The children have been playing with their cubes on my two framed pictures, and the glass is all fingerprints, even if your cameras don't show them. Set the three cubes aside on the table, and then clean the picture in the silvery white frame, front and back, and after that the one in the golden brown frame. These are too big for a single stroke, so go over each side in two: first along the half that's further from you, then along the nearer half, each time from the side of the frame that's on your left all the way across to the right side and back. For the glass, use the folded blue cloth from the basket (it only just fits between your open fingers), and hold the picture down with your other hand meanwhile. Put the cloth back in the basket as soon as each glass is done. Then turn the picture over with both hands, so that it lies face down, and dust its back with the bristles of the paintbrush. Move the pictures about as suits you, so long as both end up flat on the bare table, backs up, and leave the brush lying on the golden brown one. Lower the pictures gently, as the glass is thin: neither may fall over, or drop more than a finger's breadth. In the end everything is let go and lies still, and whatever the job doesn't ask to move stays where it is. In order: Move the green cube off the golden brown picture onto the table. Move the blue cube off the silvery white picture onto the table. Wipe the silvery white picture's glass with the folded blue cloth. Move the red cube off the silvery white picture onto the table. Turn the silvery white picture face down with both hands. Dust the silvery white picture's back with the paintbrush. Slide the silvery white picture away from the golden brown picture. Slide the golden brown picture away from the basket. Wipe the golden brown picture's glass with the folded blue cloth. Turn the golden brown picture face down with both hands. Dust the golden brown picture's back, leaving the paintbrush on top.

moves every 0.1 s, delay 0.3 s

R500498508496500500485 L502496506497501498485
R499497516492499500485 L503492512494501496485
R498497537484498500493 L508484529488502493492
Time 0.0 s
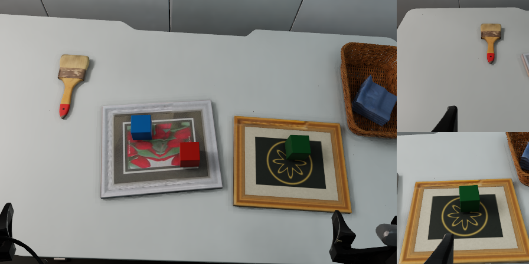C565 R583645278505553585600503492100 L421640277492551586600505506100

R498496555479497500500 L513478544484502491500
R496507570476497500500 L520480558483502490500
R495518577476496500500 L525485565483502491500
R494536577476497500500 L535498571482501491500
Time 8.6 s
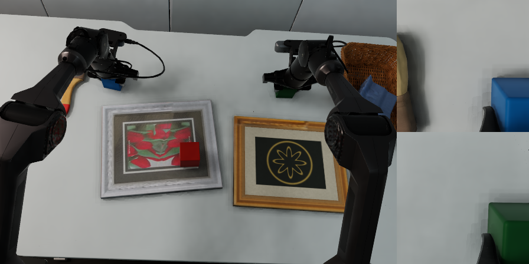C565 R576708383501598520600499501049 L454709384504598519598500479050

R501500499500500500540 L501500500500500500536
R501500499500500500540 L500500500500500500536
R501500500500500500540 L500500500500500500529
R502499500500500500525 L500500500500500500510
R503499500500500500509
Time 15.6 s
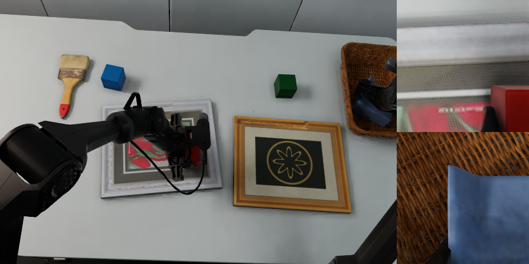C565 R641704372527587541584500446099 L508705326539592502505500400049

hold
L499491499
L499481500
L499471512499495500490
L498462525499490501490
L492464552499477501490
L484470574499467502490
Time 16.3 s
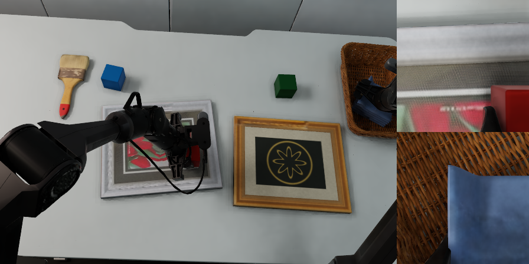C565 R641704372527587541584500446099 L508703327539592502506499400049

L474482589499458503490
L465494592498454503490
L456504588499452502490
L451509586500451500490
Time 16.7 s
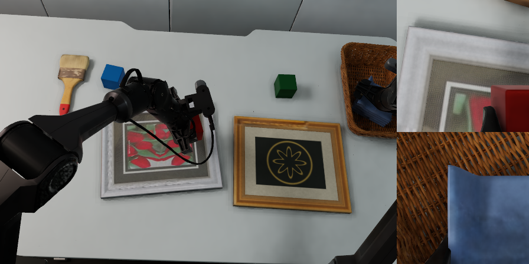C565 R641704372527587541584500446099 L507693347536592513536499407049

L452515574501456499490
L454519564502461498490
L466525542502473499490
L477529527502482500490
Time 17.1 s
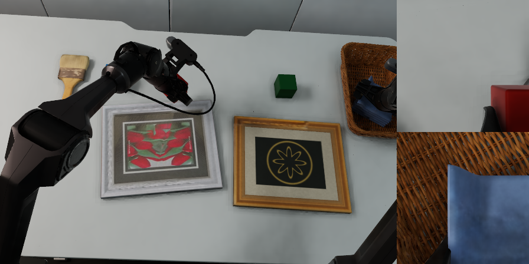C565 R641704371527587541584500446099 L493697376523593529579500438049

L490523514502492500490
L497515510503497499490
L499503509504499499490
L498500507503499500490
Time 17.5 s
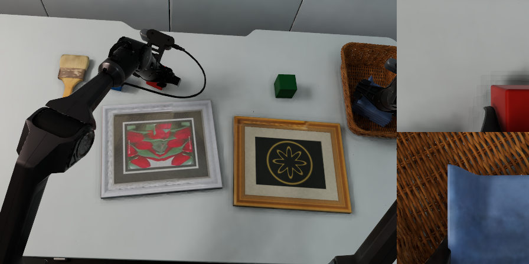C565 R641704371527587541584500446099 L484707385515593532591499459049

L498500505
L497500504
L497500503
L497500503
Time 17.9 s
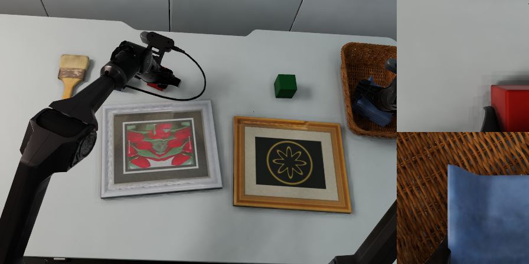C565 R641704371527587541584500446099 L485709386516593534591499460049

L497500503
L498500502
hold
hold
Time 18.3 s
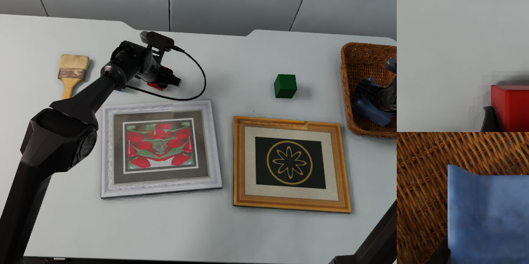C565 R641704371527587541584500446099 L485709387516592535592500460049

hold
R501500500500500500460 L500500500501500500537
R501500500500500500460 L500500500500500500537
R500500500500500500460 L500500500500500500530
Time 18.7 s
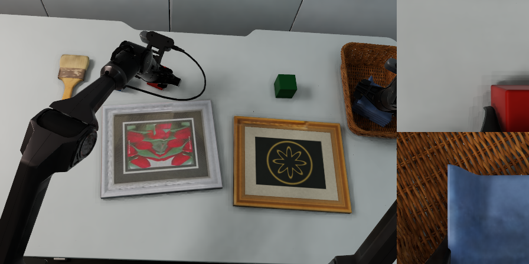C565 R641704371527587541584500446099 L485709387515592535592500460049

R501500500500501500460 L500500499499500500511
R501500500500501500460
hold
hold
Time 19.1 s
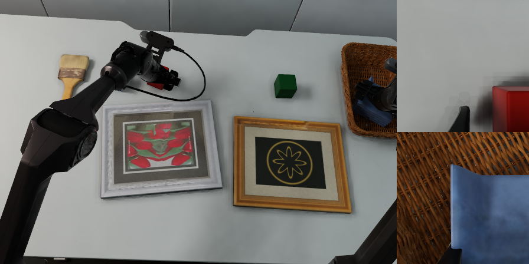C565 R641704372527587541584500446087 L484709387515592536592501460083

hold
R500491500 L500491499
R500483500 L500483499
R499459500 L500462498
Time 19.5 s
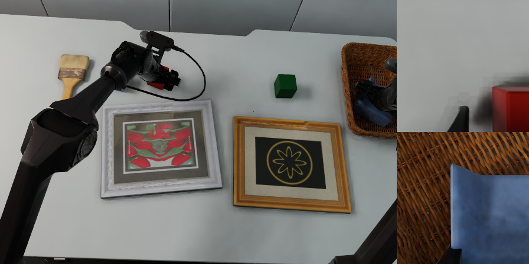C565 R641704371527587541584500446087 L484709388515592536592501460084

R498436503 L500441498
R487422512504496499490 L502432485502503503500
R475420519504493500490 L504434471501505507500
R450433529503489500490 L502455446500509515500
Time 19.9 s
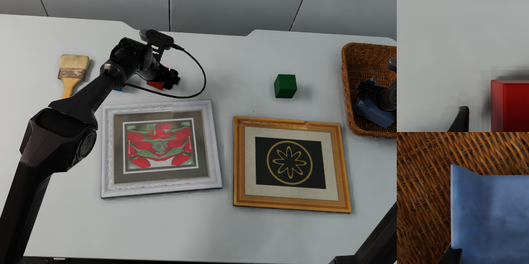C565 R641698369527589537583498445087 L484702386514593534592501460084

R430446535502485501490 L500475426499512521500
R416461537502483501490 L492494415500515524500
R411470536502483501490 L486503415502517524500
R409479532502484501490 L478509419504520522500
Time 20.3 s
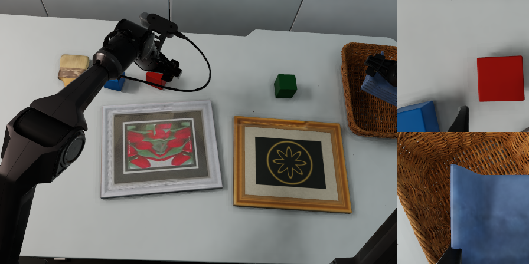C565 R633678376524588541587499450087 L484685376507594534589510454084

R408486529501485501490 L473513421505521520500
R408493523500485501490 L468518423505523518500
R407496519500485501490 L465521424504525516500
R407498513501485500490 L464524429503525513500
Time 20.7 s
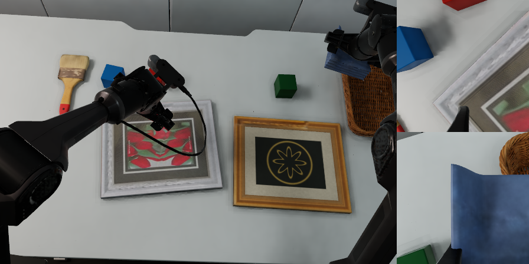C565 R600669388514588545595501470087 L476687343485593534568534436084

R406499509502485500490 L464525432501525511500
R406501504502486500490 L470523444500521507500
R406502500502486500490 L475521453499518505500
R407504494502486500490 L484515468499513502500
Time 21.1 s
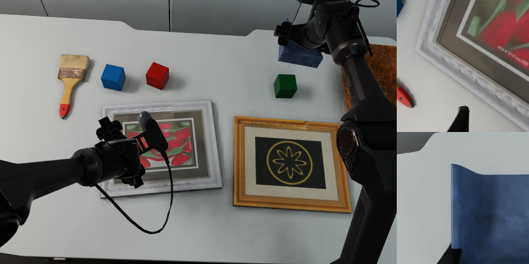C565 R573670392506589545599501484087 L465693321479589540544546423084

R408506490502486500490 L490510477499509501500
R409508484502487500490 L495505487500505500500
R409509480502487500490 L498502493
R411510474503487500490 L499501496
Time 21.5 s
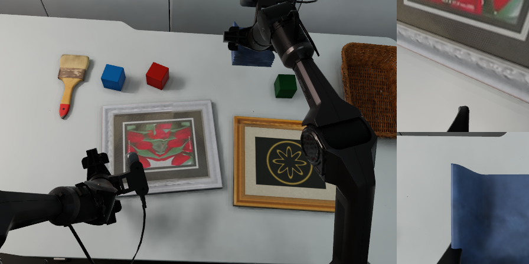C565 R538674391498589546600501502087 L456700307482588543525547415084

R412511471503487501490 L500501496
R414512467503487501490 L499501495
R414512465504487501490 L499501495
R417514460504488502490 L499501496
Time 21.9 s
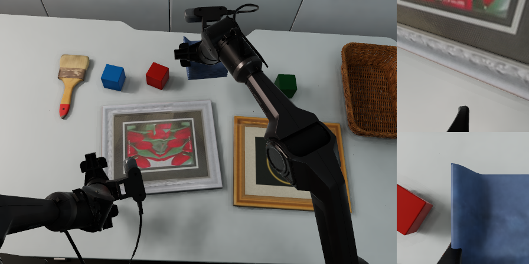C565 R513679383493589545599500515087 L456700306482588544524547415084

R419516456504488502490
R425518453504488502490
R428519453504488502490
R439516458504490503490
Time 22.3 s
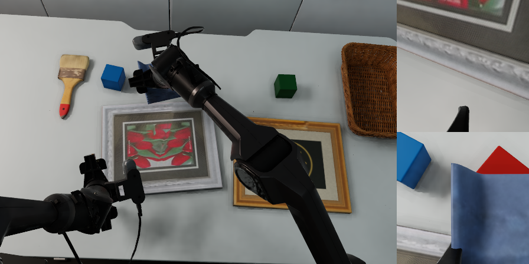C565 R486686370488589544596499529087 L456700305483588544523547415084

R449514464504491503490
R464507476504494504490
R474501486503496504490
R484496496503497503490
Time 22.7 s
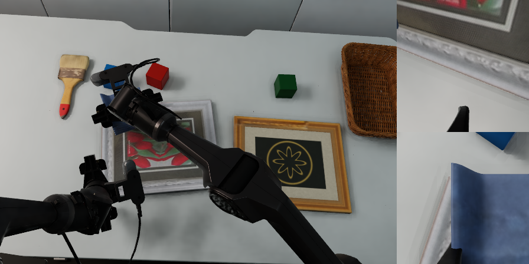C565 R464697352483589542591498541087 L456700305483588544523547415084

R490494501503498503490
R493492502503499502490
R494492502502499502490
R494492501502499502490
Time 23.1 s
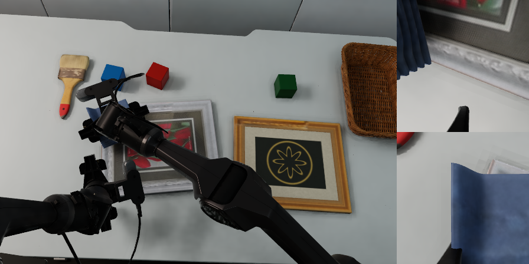C565 R459699348481588543590498544087 L456700305483588544523547415084

R494492500502498502490
R495494500
R496494500
R497495501
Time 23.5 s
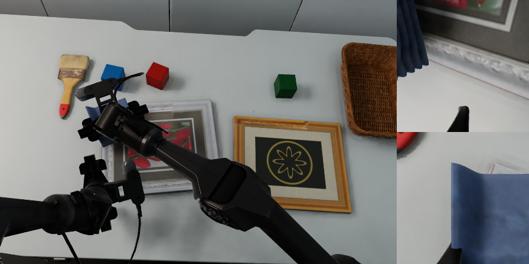C565 R458699348480588543590499543087 L456700305483588544523547415084

R498495501
R499497500
hold
hold
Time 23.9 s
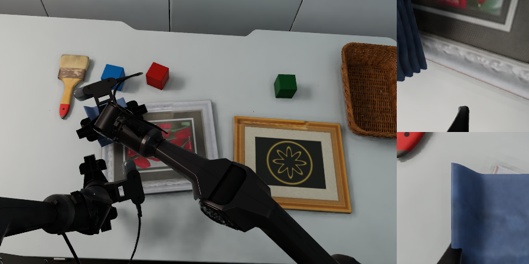C565 R457697348479587544590500544087 L456700305483588544523547415084

hold
hold
hold
hold
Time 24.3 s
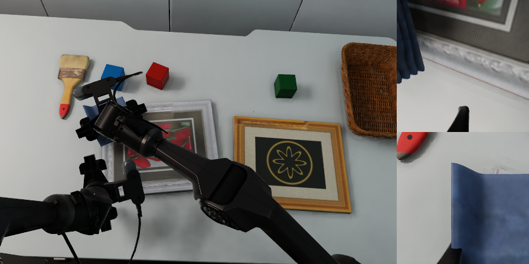C565 R457697348479587544590499545087 L456700305483588544523547415084

L500507500500500500460
L500514500500500500460
L500518499500499500460
L499519498499500501460
L499515499499500501461
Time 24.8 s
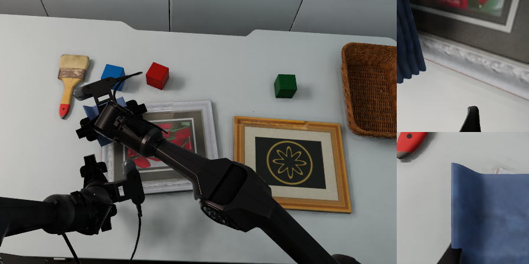C565 R457697348479587544589499545087 L456701305484588545524547415052

L499513499499500501477
R500508500 L498511499
R500515500 L498510499
R499519500 L497509498
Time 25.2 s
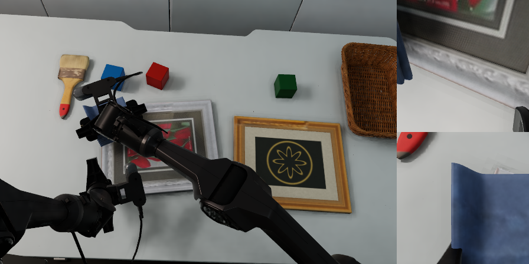C565 R457697348479587544589499545087 L456705305484588545524547415002

R499521500 L497509498
R500521500 L497508498
R501522500 L497507499
R510518500 L497507499
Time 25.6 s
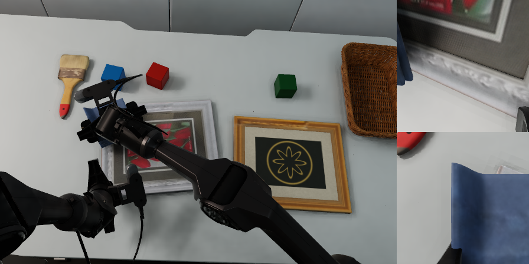C565 R457700348478587545589499546087 L456708305484588545524547415000

R519513502 L497507498
R538513504 L497507498
R554513507498503499490 L496507497
R567513511498504499490 L496507497498500502500
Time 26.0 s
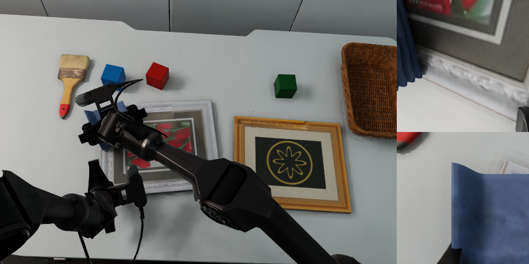C565 R457703347476586545588499547087 L457708305485588545524548416000

R571513513498505499490 L496507497498500502500
R572512512498504499490 L496507497498500502500
R572512511497504499490 L496507497498500502500
R573512510497503498490 L496507496498500502500
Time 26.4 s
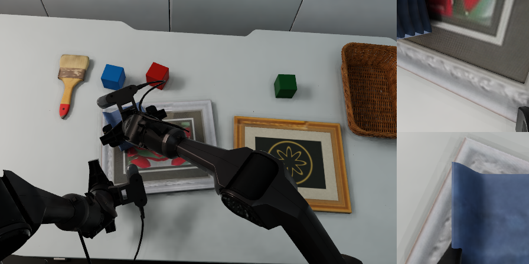C565 R471703348476586545588499548087 L457708305485588546525548416000

R573512509498503498490 L496507496497500502500
R569511507498502498490 L496507496497500502500
R565511506498502498490 L496507496497500503500
R551511504498502498490 L496507496497500502500
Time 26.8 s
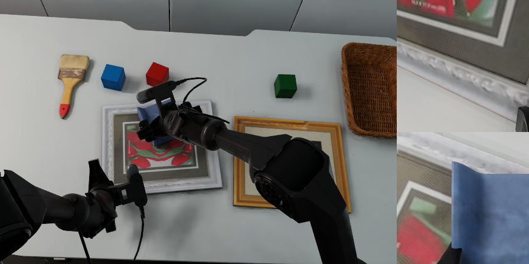C565 R492703352476586545588500547087 L457708306485587546525549416000

R538510502497503499490 L496507496497500502500
R512511499497503499490 L496507496497500502500
R490512495497502499490 L497507496497500502500
R464512492496502499490 L497507496497500502500
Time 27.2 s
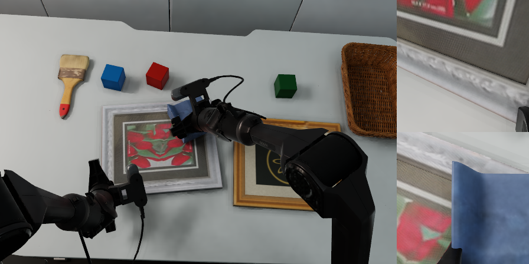C565 R510703355476585546589500546087 L457708306485587546524549416000

R443511489496502498490 L496507496497500502500
R432511487496502498490 L496507496497500502500
R430511485496503498490 L496507496497500502500
R432511487497503498490 L497507496497500502500
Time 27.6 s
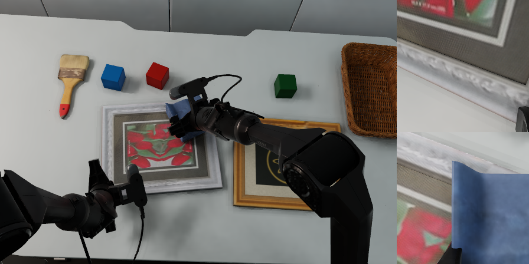C565 R505703355476585546589500546087 L457708306485587546524549416000

R434511487496504498490 L497507496497500502500
R437511487496504498490 L497507496497500502500
R440511487496504498490 L497507496497500502500
R456512489496503498490 L497507496497500502500
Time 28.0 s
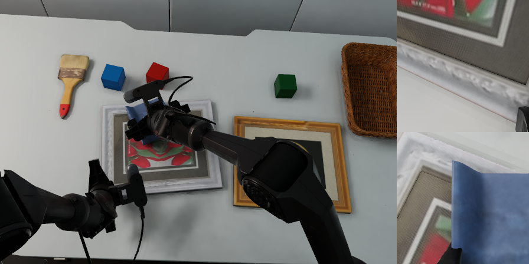C565 R476703352475585547588499548087 L457708306485587546524549416000

R470512490496503498490 L496507496497500502500
R488505493495503497490 L496507496497500502500
R499497495496502497490 L497507496497500502500
R504491495496502498490 L497499495497500502500
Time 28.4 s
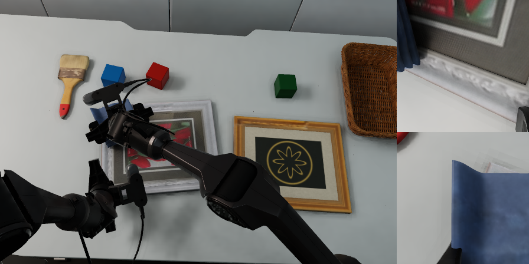C565 R458703349476585547589500546087 L457708306485587546524549416000

R504485497497501499490 L497492495497500502500
R508482498 L490483496497499502500
R514483499 L485474499
R529491498 L470480504
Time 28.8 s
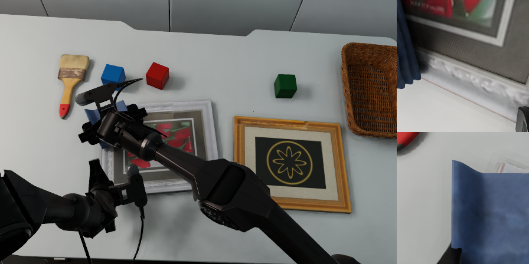C565 R457702348479586545589498545087 L456708305483588545523547415000

R542499498498503500490 L456490507498499500500
R554504494499504501490 L445497518496499499500
R562503492500506501490 L443498529494502498500
R559502483500507502490 L454498536493503497500
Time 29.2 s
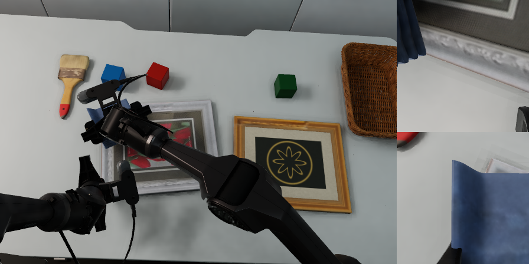C565 R463697345478587544588498547087 L448702305482589542525546414000

R538500488500506502490 L469496539495504497500
R532501482500506502490 L478495542495502496500
R520501488500504501490 L481498540495501495500
R515503477499506501490 L488498557491501494500
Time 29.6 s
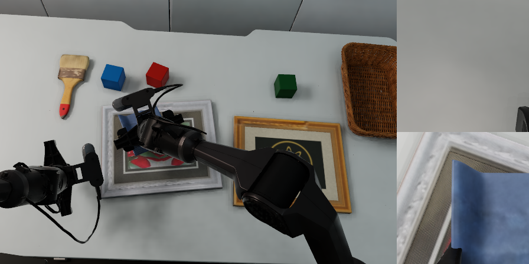C565 R483697340481587545591498542087 L430702315484592535525538411000

R508503467499507501490 L493498573487501493500
R491503459499509501490 L511498578484501493500
R476502458500509501490 L527499572483501492500
R461502466500508500490 L545500556485501493500
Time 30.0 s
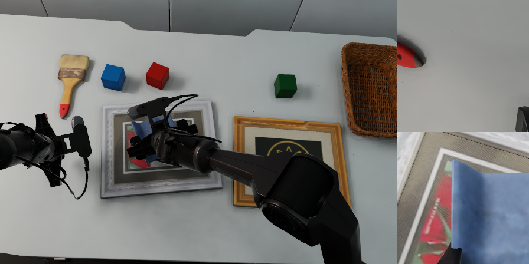C565 R488697335482587546592499539087 L426702330488595529526531409000

R454503473500508498490 L556500544487500494500
R453504483499506498490 L560499527490500496500
R456505488498506498490 L557499516493499497500
R469506493498505498490 L543498507495499498500
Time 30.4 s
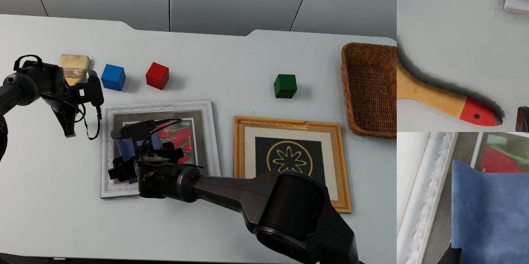C565 R477696322482586548594501534087 L434702354494599514527515405000

R480507496498504497490 L531498503497499498500
R493507498498504496490 L517498500
R500507500498503497490 L508497500
R504507500498503497490 L505497500
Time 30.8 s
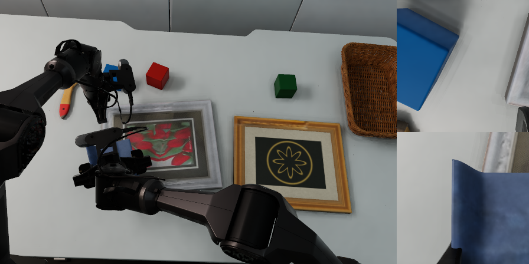C565 R461695318482585549595502531087 L451703361496600508526509404000

R505506500499502497490 L504497500
R505506500499502497490 L504497500
R505506500499502498490 L504497500
R504505499 L503498500
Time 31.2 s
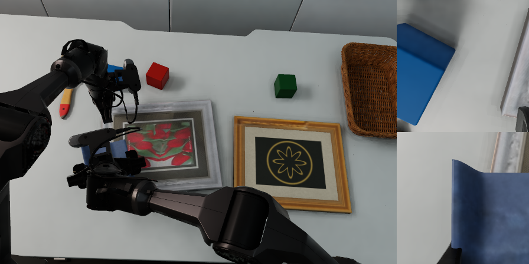C565 R459696318484586549595501530087 L453703361496600507526508404000

R502504499 L502499500
R502502500
R502502500
hold
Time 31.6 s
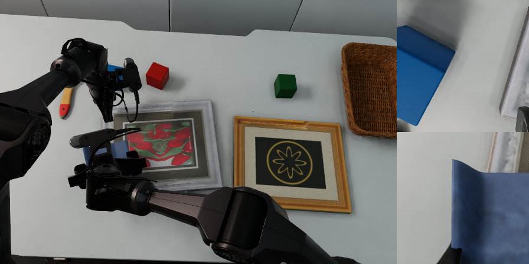C565 R460697318485586548596500529087 L453702361497600506527507404000

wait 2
L500505500
L500510500
L500514500
L500516500
R500507500 L500515501
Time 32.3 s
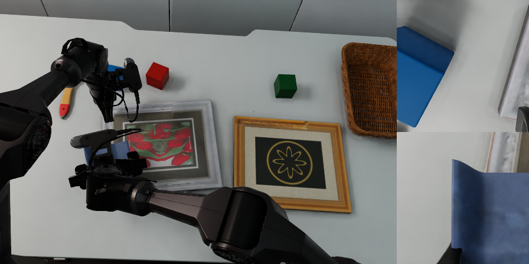C565 R460697318486586548596499529087 L453703360497600505527506404000

R500513501 L500514501
R500518501 L500512500
R498520501 L500511500
R497517502 L500510500
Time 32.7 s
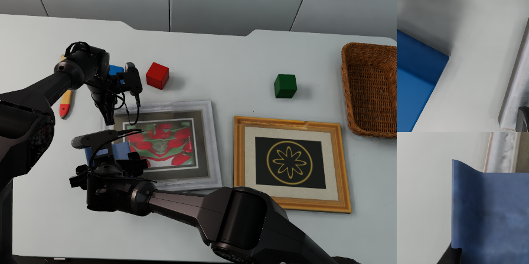C565 R461698318487587548596499528087 L453707360497600505527505404000

R497514503 L500510500
R510512503 L500509500
R523512504 L500509500
R546512506499500499490 L500509500
